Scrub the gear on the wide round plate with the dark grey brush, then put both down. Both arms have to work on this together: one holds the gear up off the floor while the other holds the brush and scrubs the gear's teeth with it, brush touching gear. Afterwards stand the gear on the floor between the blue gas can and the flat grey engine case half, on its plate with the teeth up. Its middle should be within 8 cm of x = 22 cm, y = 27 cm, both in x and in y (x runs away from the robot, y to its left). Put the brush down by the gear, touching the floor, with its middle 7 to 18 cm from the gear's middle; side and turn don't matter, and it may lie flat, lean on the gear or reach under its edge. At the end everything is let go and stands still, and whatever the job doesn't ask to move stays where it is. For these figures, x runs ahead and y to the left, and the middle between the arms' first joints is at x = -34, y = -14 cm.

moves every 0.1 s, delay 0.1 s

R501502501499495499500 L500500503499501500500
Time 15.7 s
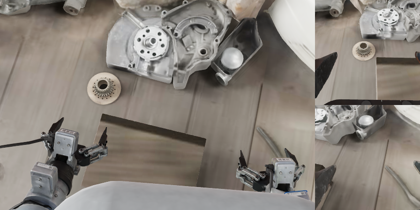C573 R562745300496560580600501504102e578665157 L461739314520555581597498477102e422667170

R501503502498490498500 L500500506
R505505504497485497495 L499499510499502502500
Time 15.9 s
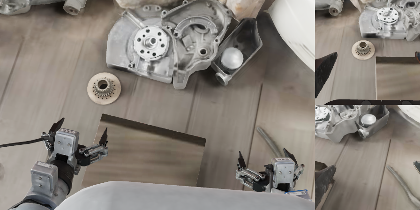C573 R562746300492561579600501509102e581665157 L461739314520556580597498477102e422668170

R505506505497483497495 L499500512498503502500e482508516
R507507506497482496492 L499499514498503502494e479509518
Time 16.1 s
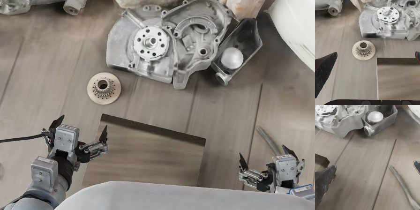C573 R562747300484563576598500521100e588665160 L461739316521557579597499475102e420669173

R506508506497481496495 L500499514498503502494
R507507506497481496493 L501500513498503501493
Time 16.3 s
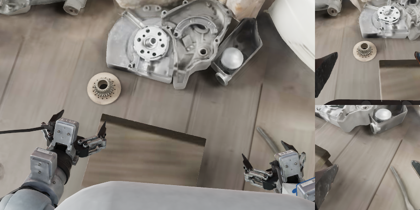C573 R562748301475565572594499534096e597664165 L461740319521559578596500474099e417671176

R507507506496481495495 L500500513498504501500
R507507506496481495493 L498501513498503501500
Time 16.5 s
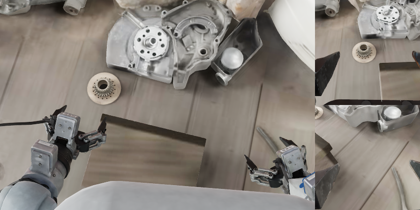C573 R563750302467568566588497547093e605663170 L461740321523561576596500471095e415673179

R506507506497481496495 L497502513498503502500
R505508505497481496494 L498503512497503502495
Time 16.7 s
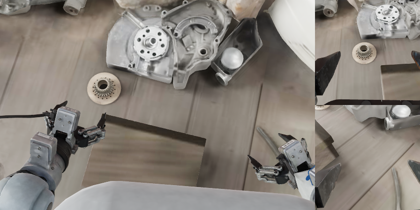C573 R564751303459571557579496561088e614662179 L461740324524562574595501469094e413675183

R505509505497481496495 L498503513497503502495
R505508506497481496493 L499503513498503501494e484506520
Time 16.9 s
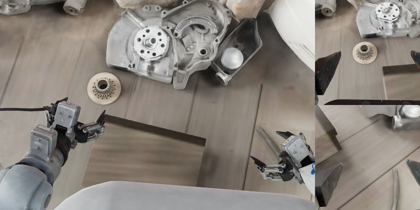C573 R564752303455573551572496569086e619661184 L461741325525564573594501467092e412677186

R506508506496481496495 L499504512498503501500e482504521
R506508506496481496494 L498506511497503502500
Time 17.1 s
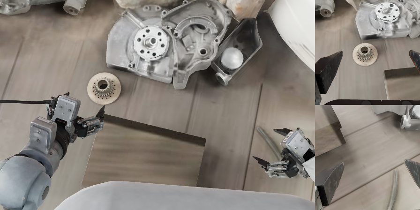C573 R564754304450575542561497579082e624661191 L461741328526565571594501465089e410678190

R506508507497481496500 L498505511497503502500
R506508507497481497494 L499505511498503502495
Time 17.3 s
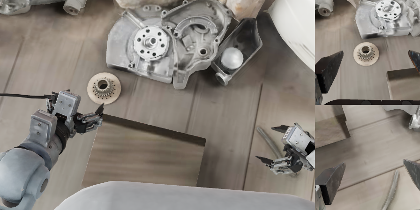C573 R565755304446578533550498587079e627661199 L460742330526567569593502463088e407679193

R506507507497481497495 L499506511498503502495
R506507507498481496493 L500508510497503501494e481500523
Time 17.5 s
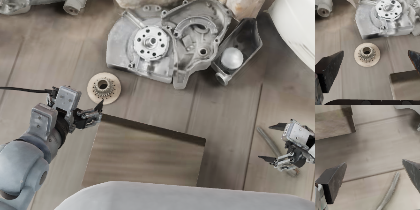C573 R566757305444579523537499593076e629662206 L460743332527568568592503461085e406680197

R505507507499481496495 L499508510497503501500e478498525
R504507507500481497493 L497509510497503503495
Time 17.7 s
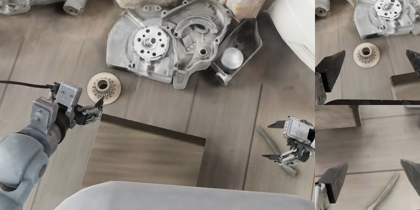C573 R567758305443581514523499597072e629664213 L461745334528570566591502460082e403680201

R503507507501481498495 L498509509497503502500
R504508507501481498494 L499508509498503501495
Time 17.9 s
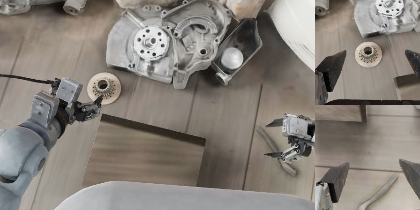C573 R568759306444582506509499600069e628666219 L460746336528572564591503458080e401680206

R504508506501481498500 L498509508498503502500e483495523
R504507507501481498493 L499511507497503502500e480493525
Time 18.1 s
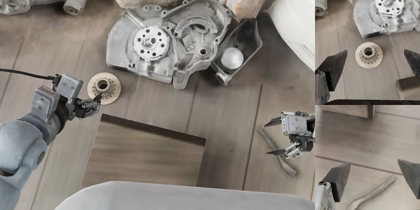C573 R568761306445583499495498600066e627668225 L460748338529573563590503456077e399680209

R503507506501481497495 L498510508497504502500
R503507506501481497493e497498534 L499511508497503502495
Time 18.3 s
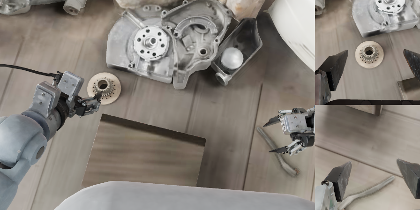C573 R569762307447584491481498598062e626670231 L460750339529574560589503454076e396679214

R503507506501481498495e498494535 L498511507497503502495
R506508505501481497494 L499511506497503502494e486493522
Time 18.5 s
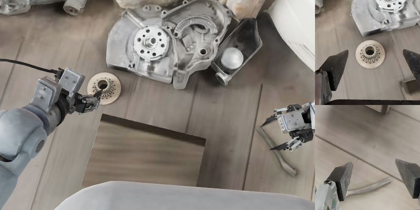C573 R569764308450585485467497594059e625670237 L460752341529576558588503452074e394679218

R505509505501481497500 L497511507497503502500e483490524
R502508504500480498494 L497511507498503502500
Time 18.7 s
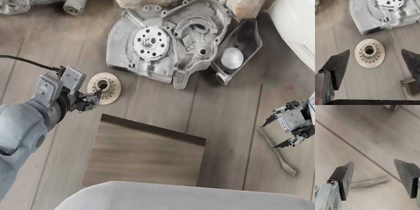C573 R571765309454586479454497589056e624670243 L460754342530577556587503450071e392678222

R503507505500480497495e494492533 L499512506498503502500
R503507506501481497493e496488533 L499512504497503502500e491493520
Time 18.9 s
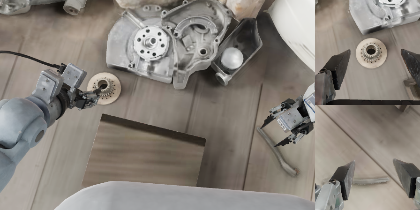C573 R571767309460587471439498579052e621670250 L460756343530579554585503448070e390677227

R505507505501481497495 L498512505497503502500e488491522
R505508504501480497493 L496512506498503502500
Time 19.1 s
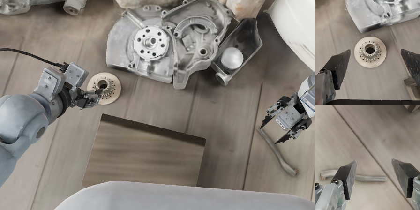C573 R572769310466588467428499570048e620668256 L460759344530580552584503446070e389676230

R503508504501480497495e490493526 L498513504497503501500
R503508504501481499494e496481532 L498513504497503502500
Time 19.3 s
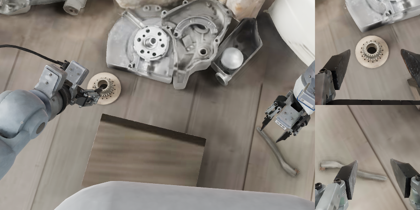C573 R573770310471589464421499561045e619668259 L460760345531581550583503445070e389676233

R505508504502480499500 L497512505497503502500e493492521
R508508503503481496500 L499512503497503502500e491490522
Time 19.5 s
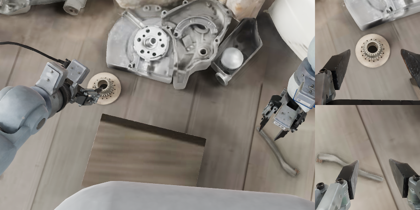C573 R572772311475589462414498551042e618663266 L460763345531582548582502443070e388675236

R513505502501485497500e477407581 L496508503499502502500
R516505501500482498500e446401591 L499508502499502501500
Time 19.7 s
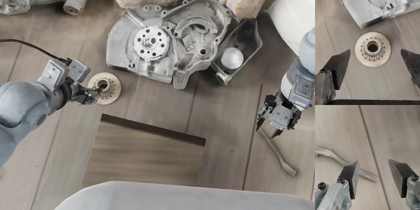C573 R570773312478590462410497544041e617653276 L459765346531583546581503441070e387674240

R524506503501478497500e405401597 L499510502498502502500
R540505509503474495500e368412592 L499512503497503502500e497494519
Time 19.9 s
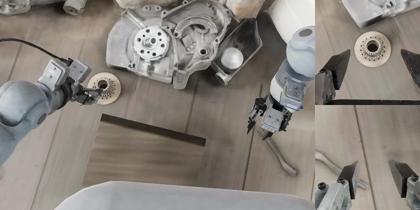C573 R564775310478589460407494536041e611643288 L459766347531584545580503440070e387673242

R554502516504471493500e365432573 L501513502497503501500e496492521
R564497526506469492500e393450550 L497513504498503502500
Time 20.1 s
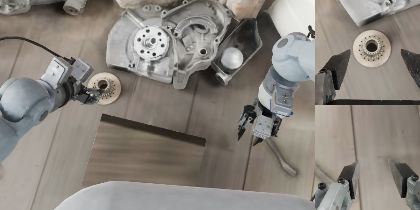C573 R560779306480588457404491527041e599636299 L460769347531585543579502439070e387673245

R563490533507475492500e426464530 L498508502
R547486530505485493500e462478513 L499503501
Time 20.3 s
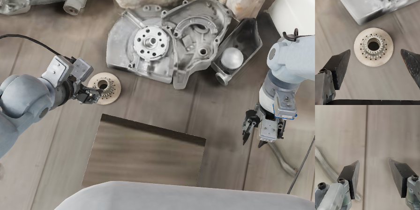C573 R567780308489590457401493511041e584629308 L459771348531586541578502437070e387672248

R523495515503489496500 L501504500499501501500e497493512
R505505501501488499500 L501507501498502501500e497492516
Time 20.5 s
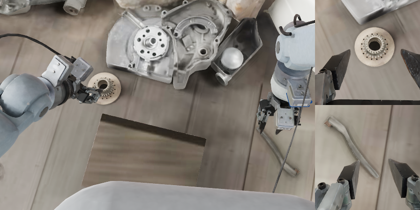C573 R576777313498592460400498500041e577625310 L460771348531586540578502437070e387672249

R498506500501488500500 L498508503498503502500
R499506499501489500500e502505499 L498508502
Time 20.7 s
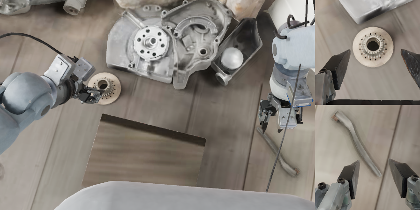C573 R577778314502592461400498492041e576625311 L460773348531587539577502436070e386670252

R499506499501488501500e505504499 L499508501498501501500
R498506498501489501500 L501508500498502501500e500496513
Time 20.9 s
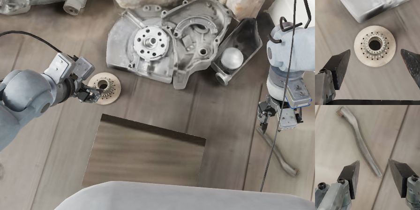C573 R578779315506592462402499483041e576626311 L459774348530588538576502435070e387670253

R497505497500492501500 L501505502e498493514
R496502497499497501500 L498503502
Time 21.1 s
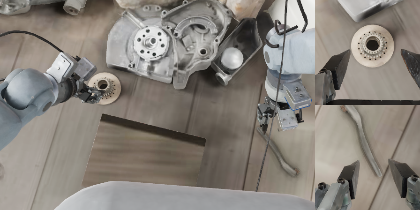C573 R578780315508593463403499476041e576626311 L460775348531588536575501434070e387670255

R498501498 L497502500
L498501500
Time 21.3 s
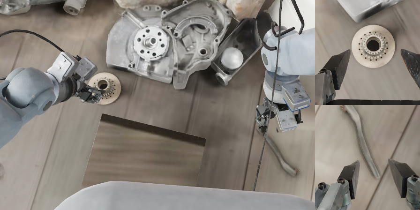C573 R577780314508593463403498474041e575626311 L460776348530588536575501434070e387669257

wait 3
R500504501501492500500 L499505501499501501500
R500507501502485500500 L500508502498502501500
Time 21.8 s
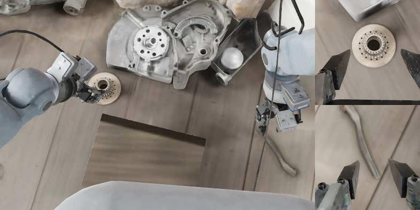C573 R578781314509593464404498472041e575627311 L460776349530588536575502433070e387669257

R498506498501488500500 L502507501
R500504496500490500500 L503506501498502501500
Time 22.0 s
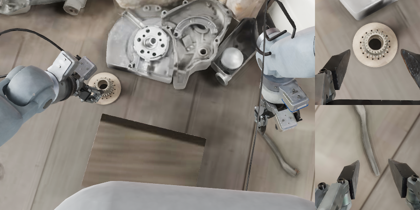C573 R577782315512593466407499463041e573627311 L459778349530589535574502433070e388669258

R503505499501489500500e503503499 L503507500498502501500e501495515
R501505498501488500500e504503499 L504507502498502501500e501494516
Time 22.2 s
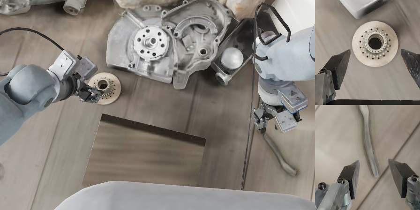C573 R578783315515593468410499456041e573627311 L460779349530590533573501432070e388669260

R498504497500493500500 L500505502
R498504497500492500500 L501505502
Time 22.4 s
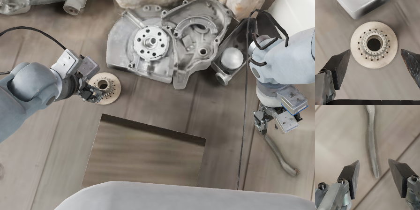C573 R578784315518594470414500449041e573628311 L460780350529590532572501431070e388668263

R499505499501489500500 L504507500499502500500
R499504497501493500500e502502499 L503505500e502497509
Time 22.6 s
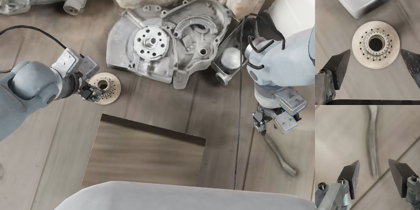C573 R578784316519594471417500444041e572628311 L460781350529590531572501431070e389668264

R500501496e505502499 L502501501e500496508
R500500498
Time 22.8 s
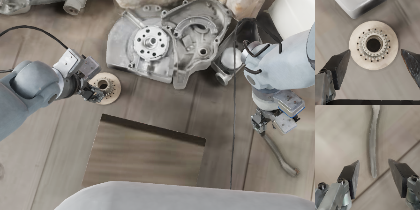C573 R578785315521594473420501441041e572628311 L461782350530591530571500430070e389668265

hold
hold
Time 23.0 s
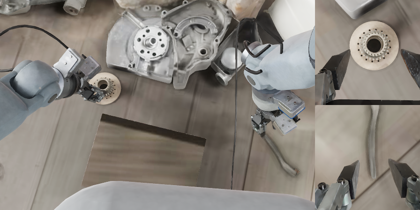C573 R578785315521594473419500441041e573628311 L461782350529591530571501430070e389667266

hold
R501503499499500500492 L501503501500500500491
R501505499499500500492 L502506501500500500491
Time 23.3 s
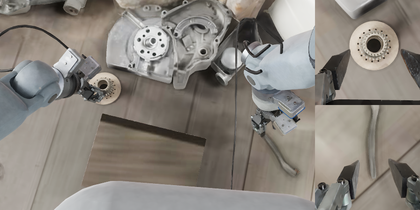C573 R578785315521594472420500441040e573629311 L461782350529591530571501430069e389668266

R500507501500500500494 L503507501499500500493
R500507502 L504507501
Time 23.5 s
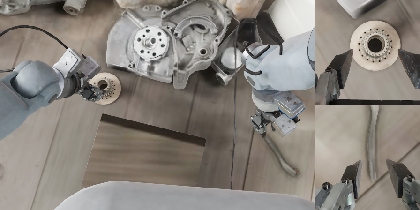C573 R578786315521594472419500441035e573630311 L461783350529591530571501430062e390668266

R500507501e506509498 L503507502e503498510
R500505501e507507498 L503506501e501495510
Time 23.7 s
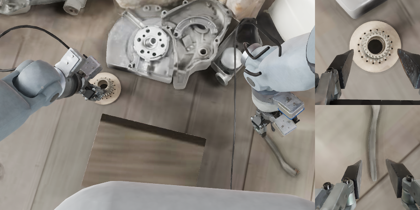C573 R578787315521594472420500440034e573631310 L461785351529591530571500430061e391668267

R500506501 L502506501
R500506502 L502507501
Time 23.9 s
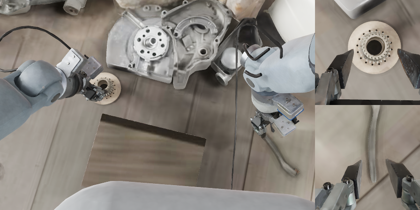C573 R578788315521594472420500440034e574633310 L462786351529591530571500430061e391668269

R500507501 L504508501
R500507501 L504507502
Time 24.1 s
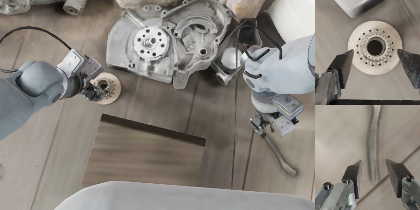C573 R579790315521594472420500441034e574634310 L462787351529591530571500430061e392668269

R499508502 L504507502
R499505502 L503505501e502497508
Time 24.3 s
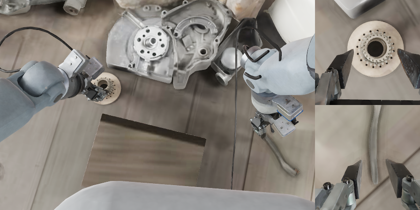C573 R579791315521594472419500441034e574635309 L462788352529591530571500430061e393669270

R499505501 L503505501e502496509
R499506501 L502506502
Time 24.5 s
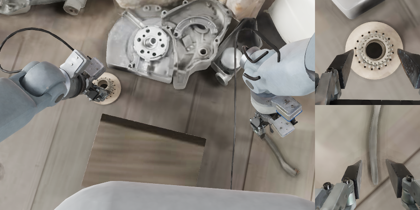C573 R579792315521594472419500441034e574636309 L463789352529591530571500430061e393668271

R499508501500501500500 L502508502
R500508501e503509497 L505508501
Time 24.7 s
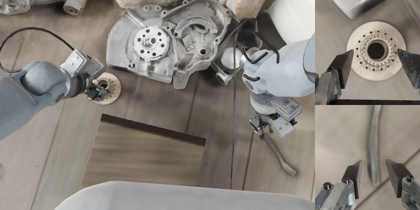C573 R579793315521594472419500441034e574638309 L463790352529591530571500430061e394668272

R499506501 L504506501
R499506501 L503503501
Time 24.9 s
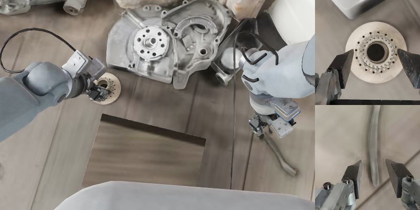C573 R578795315521594472419500441034e574639308 L463792353529591530571500430061e395669273

R500507502 L502501500e500495506
R500505501 L502500500e499494507
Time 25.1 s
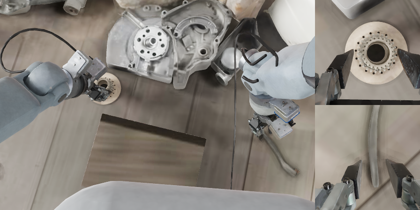C573 R578796315521594472419500441034e574640308 L464792353529591530571500430061e395669273

R500500500
hold
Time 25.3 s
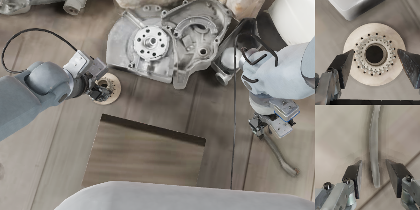C573 R579796315521594471419500442033e574641308 L464792353529591530571500430061e395668275

R500499500
hold
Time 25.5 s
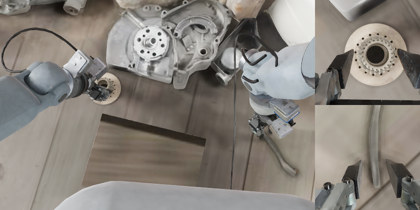C573 R579796315521594472419500441033e574641308 L464792353529591530571500430061e395668275

R500499500500500500467 L501500499500500500460
R500499501500500500467 L501500500500500500460
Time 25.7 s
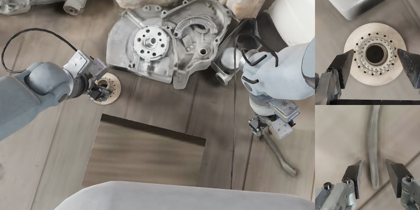C573 R578796315521594472419500441028e574641308 L464792353529591530571500430056e395668275

R500499502500500500478 L500500501500500500470
R500499502500500500491 L500500500500500500484
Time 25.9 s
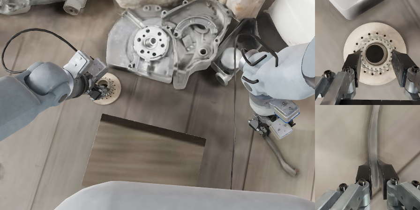C573 R578796315521594472419500441010e574641308 L464792353529591530571500430038e395668275

R500499501500500500491 L501500500500500500484
R501499502500500500491 L501500500500500500483
hold
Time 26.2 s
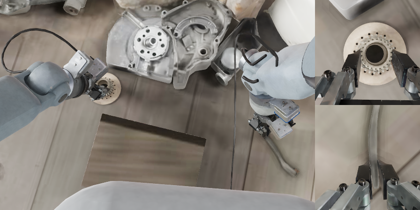C573 R578796315520594472419500441010e574640308 L464792353529591530571500430038e395668275

hold
hold
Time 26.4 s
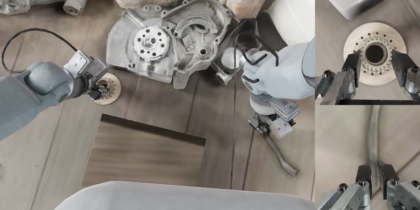C573 R579795315520594472419500441010e574640308 L464792353529591530571500430038e395668275

hold
R499489500500502500491 L500498500
R499477500500504500491 L500496501
R498472501500511500491 L500493501
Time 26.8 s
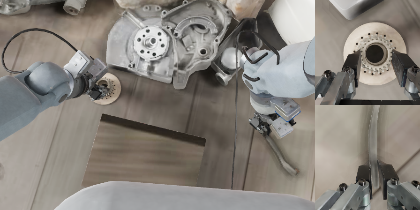C573 R579793315520594471418500443010e575638308 L464792352529591529571500430038e395668275

R496473500499517500491 L500490502
R495474500499519500491 L501489502
